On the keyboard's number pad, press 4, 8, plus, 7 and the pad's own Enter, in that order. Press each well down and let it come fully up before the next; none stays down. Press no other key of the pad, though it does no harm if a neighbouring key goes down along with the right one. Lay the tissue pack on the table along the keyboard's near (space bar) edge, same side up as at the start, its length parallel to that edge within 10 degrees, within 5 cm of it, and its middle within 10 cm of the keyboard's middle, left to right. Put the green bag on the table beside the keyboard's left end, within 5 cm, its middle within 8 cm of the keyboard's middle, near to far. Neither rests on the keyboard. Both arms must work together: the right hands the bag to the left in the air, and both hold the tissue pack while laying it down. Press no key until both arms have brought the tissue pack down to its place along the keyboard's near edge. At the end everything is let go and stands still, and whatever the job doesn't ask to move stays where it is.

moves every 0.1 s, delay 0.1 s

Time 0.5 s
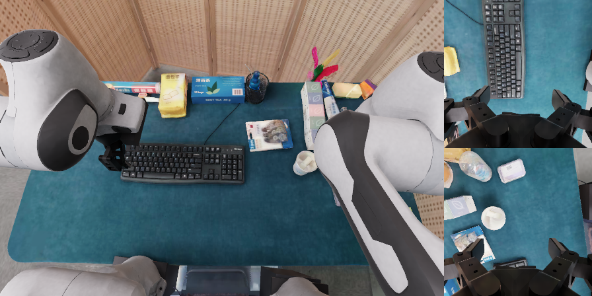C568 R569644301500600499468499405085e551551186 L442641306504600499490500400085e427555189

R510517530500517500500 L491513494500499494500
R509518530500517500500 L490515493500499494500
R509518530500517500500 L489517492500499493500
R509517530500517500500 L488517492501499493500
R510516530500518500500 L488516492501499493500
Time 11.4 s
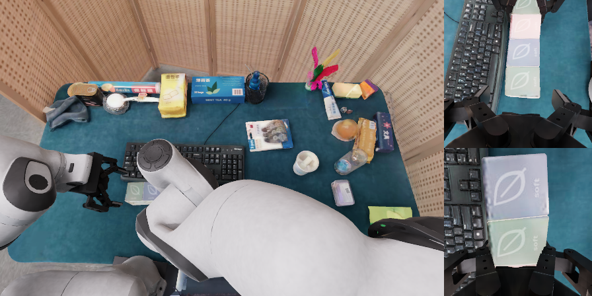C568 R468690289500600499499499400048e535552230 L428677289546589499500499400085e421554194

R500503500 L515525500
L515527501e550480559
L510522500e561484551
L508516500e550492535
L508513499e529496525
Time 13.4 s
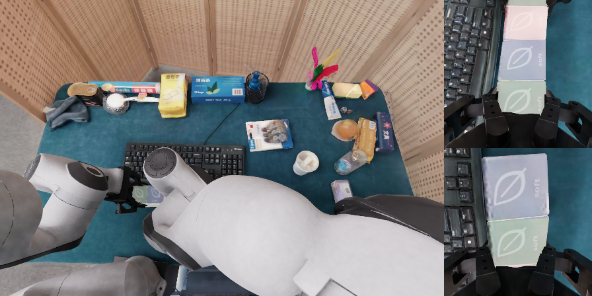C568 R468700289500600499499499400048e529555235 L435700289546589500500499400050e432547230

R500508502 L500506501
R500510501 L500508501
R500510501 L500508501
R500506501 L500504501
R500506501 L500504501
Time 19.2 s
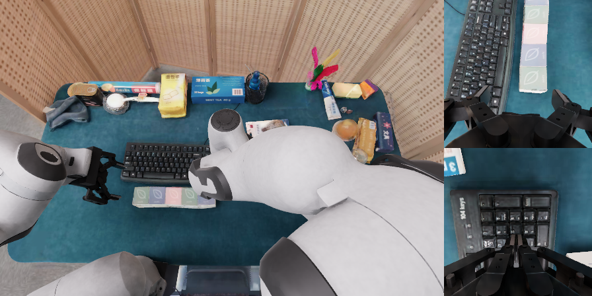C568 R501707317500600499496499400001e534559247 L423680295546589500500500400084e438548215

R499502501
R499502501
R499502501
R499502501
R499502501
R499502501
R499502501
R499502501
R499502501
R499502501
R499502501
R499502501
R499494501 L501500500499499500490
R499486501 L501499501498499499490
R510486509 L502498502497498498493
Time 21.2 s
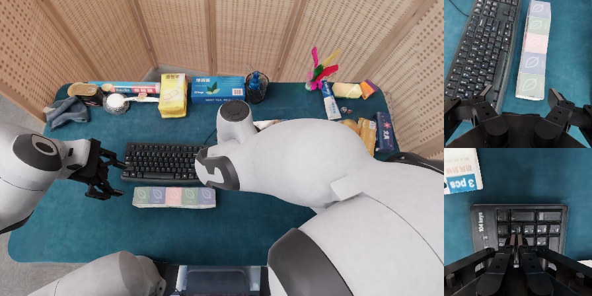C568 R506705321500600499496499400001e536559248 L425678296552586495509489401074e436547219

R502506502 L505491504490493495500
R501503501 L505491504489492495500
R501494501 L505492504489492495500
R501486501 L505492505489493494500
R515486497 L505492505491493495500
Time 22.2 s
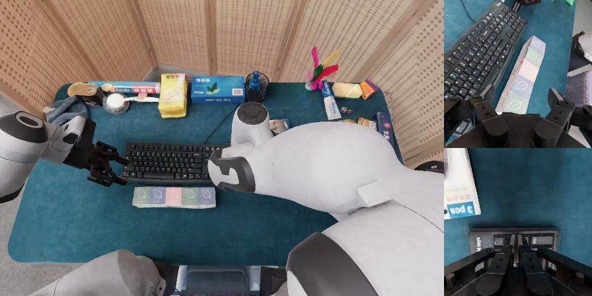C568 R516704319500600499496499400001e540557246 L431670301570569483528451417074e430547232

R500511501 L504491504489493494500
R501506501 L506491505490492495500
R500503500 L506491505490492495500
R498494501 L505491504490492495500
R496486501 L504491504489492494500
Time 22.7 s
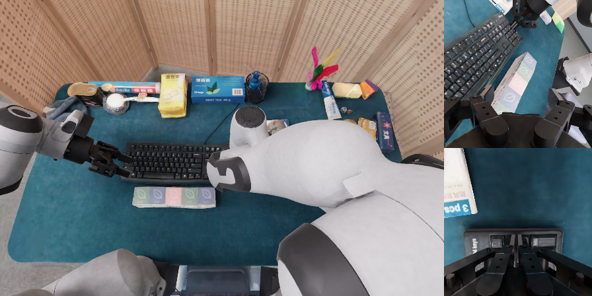C568 R516707319500600499496499400001e539558248 L434666303578559482533436431074e426548236

R482486503 L503493504491493495500
R470493504 L503494503493495496500
R462502506 L504495503493495497500
R475503505 L502496502495497498500
R490504503 L502495502494496497500
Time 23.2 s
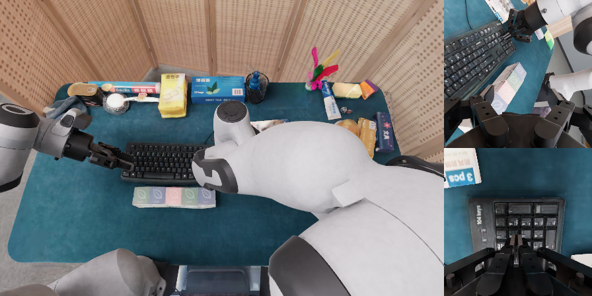C568 R503703321499600499496499400001e536558247 L436663305585550483534424444074e424548240

R497508501 L504492503491493495500
R498511501 L505491504489492494500
R498511502 L505493505489492495500
R500506501 L505492505489492495500
R500503500 L505491505490492495500
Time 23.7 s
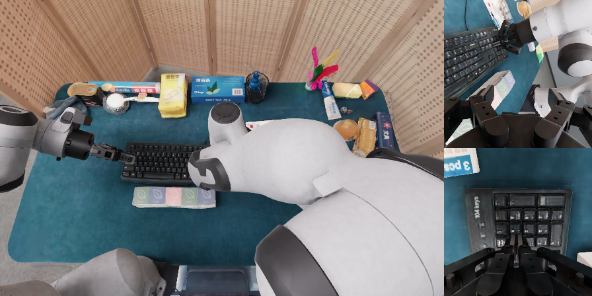C568 R501707322500600499496499400001e534560249 L439659307591539487532412465074e422549242

R502494499 L505491504490492494500
R503486498 L506492504489492494500
R515487488 L505494503491494495500
R526494478 L503495503493495497500
R532503473 L503494502493495497500
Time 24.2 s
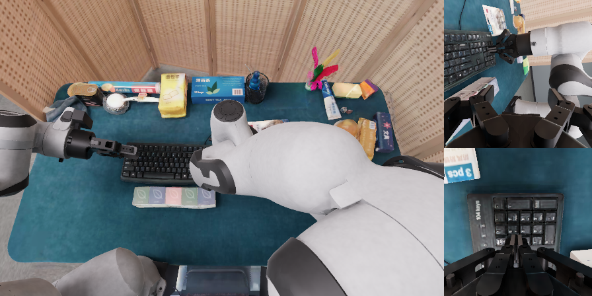C568 R505703319499600499496499400001e536558246 L441655309595529493527406482074e420550244

R520501484 L502496501495496498500
R514503488 L503496500495496497500
R515508487 L504495502493495497500
R513512489 L504494502493495497500
R505510497 L503496502494496498500
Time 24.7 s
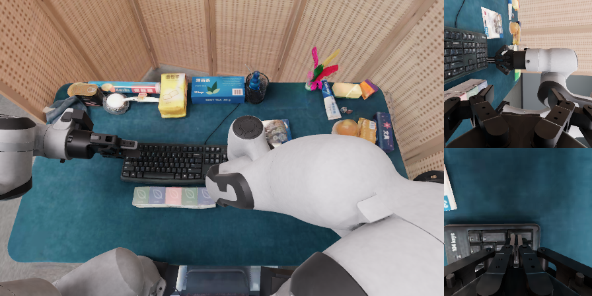C568 R515706310500600499496499400001e540555242 L443653311597523498523403494074e420550244

R497505502 L502496500496497498500
R499504501 L501498499497498499500
R500490500
R500478500
R500465495500500499540
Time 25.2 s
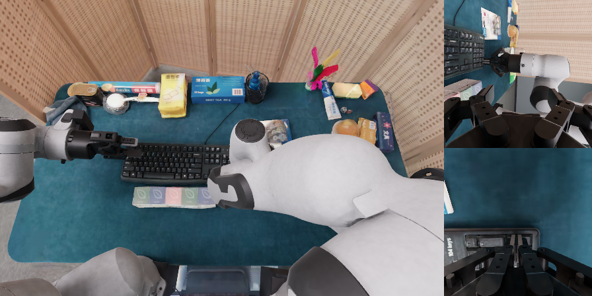C568 R515705310499600499496499400001e541555242 L443652312598520500520402500074e420550243

R501463489500500499540
R501466487500500499540
R501467487500500500540
R501466486500500500540
R500468485500501500540
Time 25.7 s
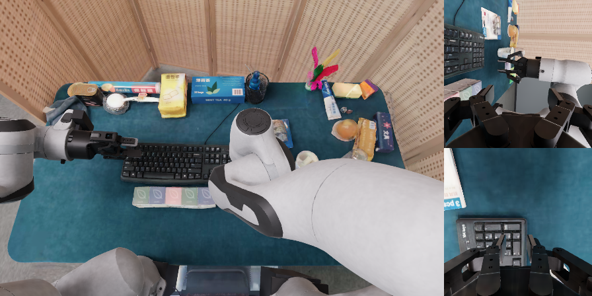C568 R515687306499600500496500400033e550549226 L443651311598521500521402500074e420549243

R501480489500501499533
R501485491500500499525
R500487492499500499516
R500483491500500500508
R500485492
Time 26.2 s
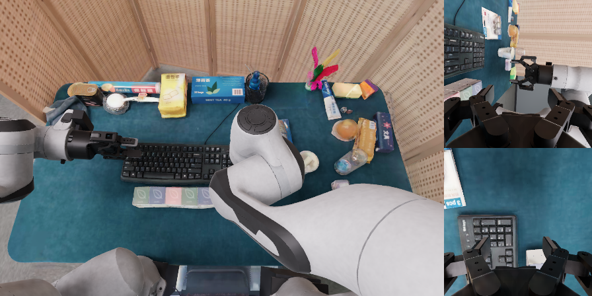C568 R515677301500600500496500400070e556547214 L443652311598521500521402500074e420549243

R501491494
R501494495
R500493496
R500493495
R500493495
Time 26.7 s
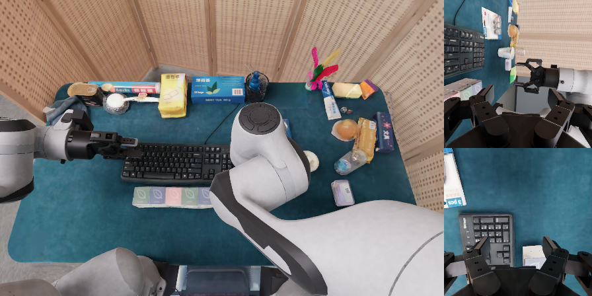C568 R515671299499600500496500400070e560547208 L443652311598521500521402500074e420549243

R501493496
R500496497
R500498498
hold
hold
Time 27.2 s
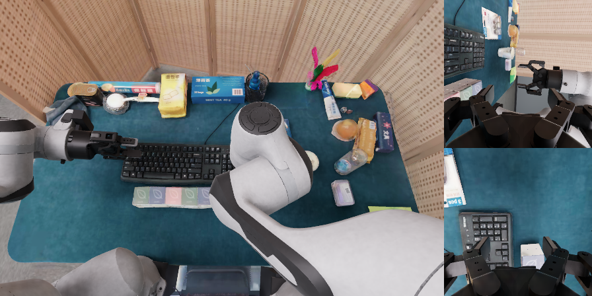C568 R514670298499600500496500400070e561547206 L443652311598521500521402500074e420549243

hold
R503501501500501499500e499500501
R511501506500504499500e498500502
R524501513500509500500e496500503
R537502520500513500500e495500504
R546503522500516500500e493499506
R554504522500519500500e493499508
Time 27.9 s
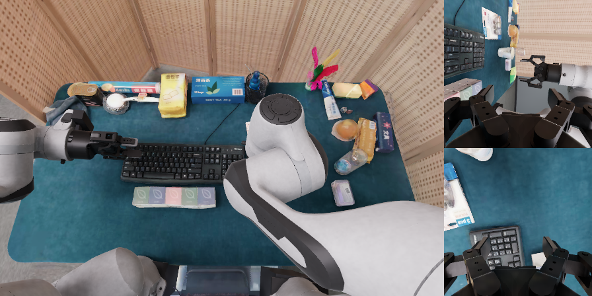C568 R526670303500600500480500402070e560547206 L443652311598521500521402500074e420549243

R564504521500522500500e493500509
R574504518500524500500e495500510
R580504513500526500500e496500512
R585505506500527500500e498500513
R588505498500527500500e500500513
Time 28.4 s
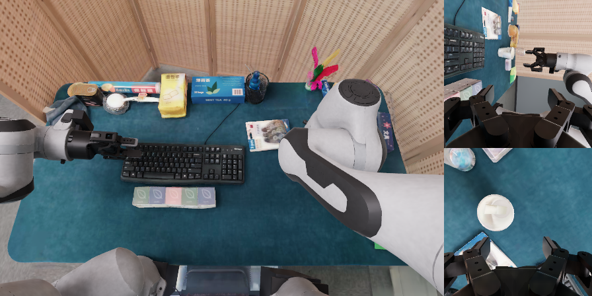C568 R568672311500600500435500424070e558547211 L443652311598521500521402500074e420549243

R589506490500528500500e503501513
R588506482500528500500e505501512
R584505474500527500500e507501511
R578505467500526500500e509501509
R571505463500525500500e510501507
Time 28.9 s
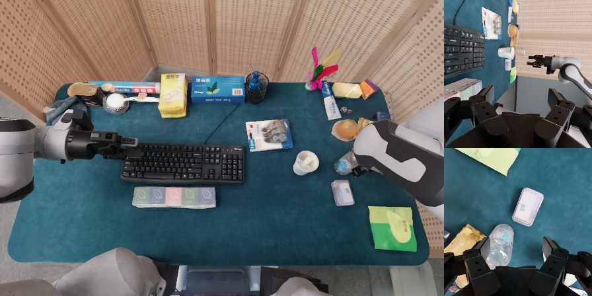C568 R610674301500600500408500462070e560547216 L443652311598521500521402500074e420549243

R563506461500522500500e511501506
R554505462500520500500e511501505
R544504465500517500500e509501503
R534503470500513500500e507501502
R524503478500510500500e506501502
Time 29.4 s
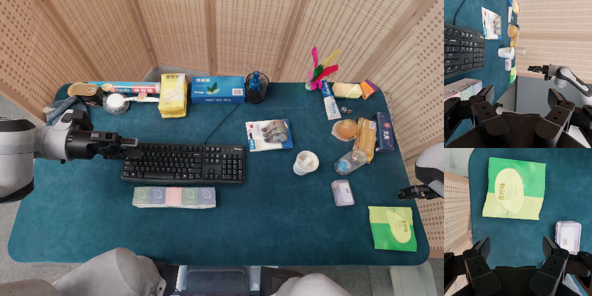C568 R639677281500600499400500498070e565547217 L443652311598521500521402500074e420549243

R513502488501506500500e504501501
R504501498e502500501
hold
hold
hold
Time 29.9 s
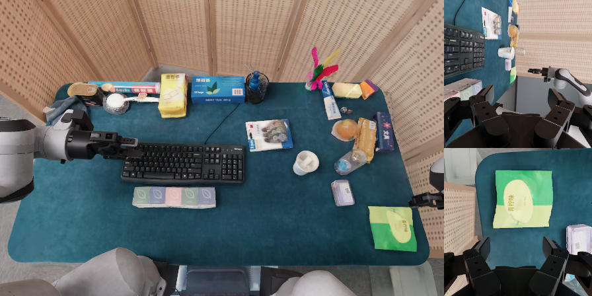C568 R644677276500600500400500506070e568548219 L443652311598521500521402500074e420549243

hold
R499511504
R498522509
R497533514
R497534516500501500500
R497532515
R499518509
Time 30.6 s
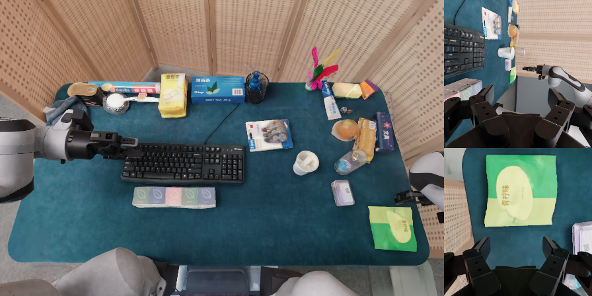C568 R642690281499600500400499506070e575550225 L443652311598521500521402500074e420549243

R499519508
R499524508
R498534510499501500500
R500537507
R503532503
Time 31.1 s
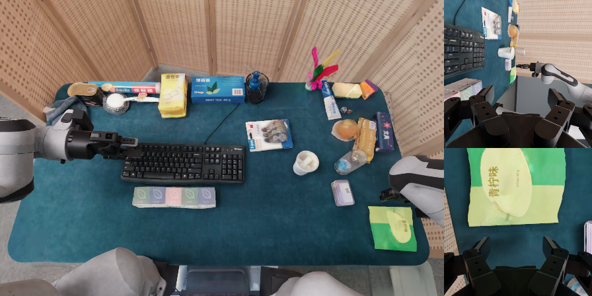C568 R641706286499600500400499507070e585556234 L443652311598521500521402500074e420549243

R502523495
R501515491
R500502482500499499500
R498499475
R496498467500498499500
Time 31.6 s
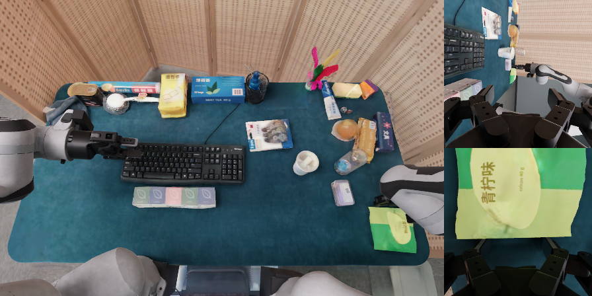C568 R641713281499600500400499507070e590559237 L443652311598521500521402500074e420549243

R496499466500496500500
R497499465500496500500
R497499464501497500500
R497491474
R497483483500498500500
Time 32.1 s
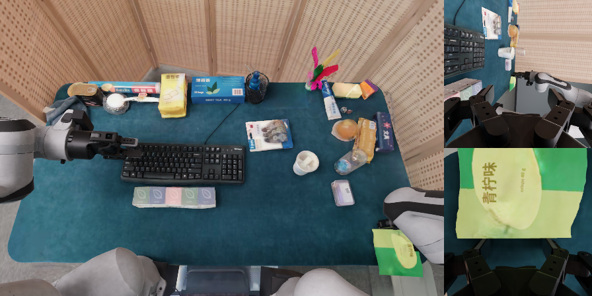C568 R639713263499600500400499502070e587556230 L443652311598521500521402500074e420549243

R499464496
R499453499
R499445498
R497446497
R498458497
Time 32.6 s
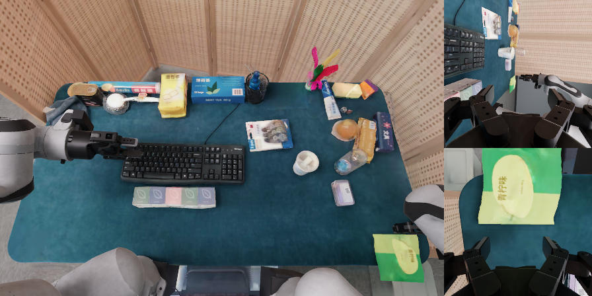C568 R639692261500600500400500500070e570548219 L443652311598521500521402500074e420549243

R499467498
R500486499
R500496499
R499502499
hold
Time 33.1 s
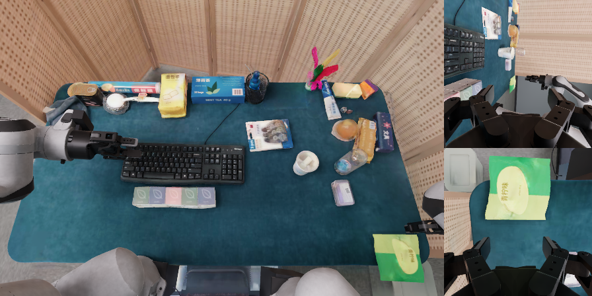C568 R639681260500600500400500500070e559547212 L443652311598521500521402500074e420549243

hold
hold
R501501494501503501500e500500499
R501504481502512505500e502500497
R500508462505524511500e505500494
R498510450508533516500e508500491
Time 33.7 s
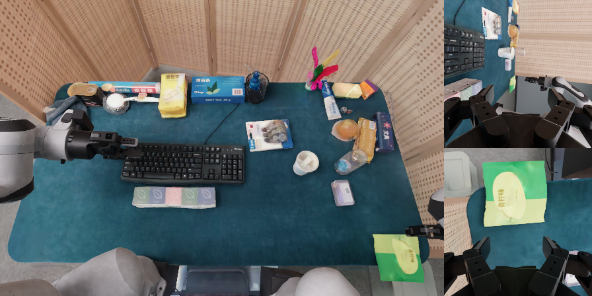C568 R639683252492600504402492519070e561547211 L443652311598521500521402500074e420549243

R495510446511540519500e509501488
R490508449514544520500e508501486
R489503455518546519500e506501485
R492498462521547517500e503501484
R497494468522544514500e502501485
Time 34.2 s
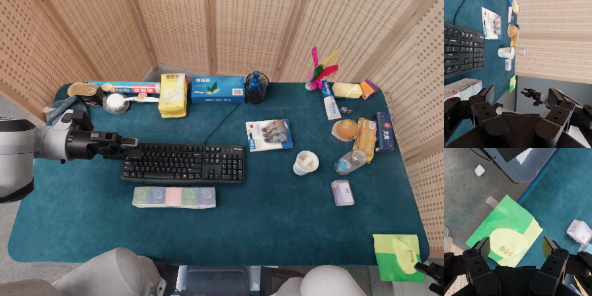C568 R635686229478589540448454572070e564547205 L443652311598521500521402500074e420549243

R502492473521540510500e502501487
R506490477518533507500e500501489
R506491482515525504500e499501491
R505494489509514502500e501501495
R503498498503505501500e502500499
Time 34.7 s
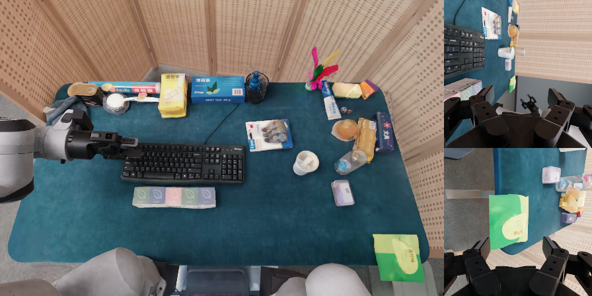C568 R637682215503568573502426568070e563548199 L443652311598521500521402500074e420549243

R501500502
hold
hold
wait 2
R500504501504500500500
R500508501507500500500
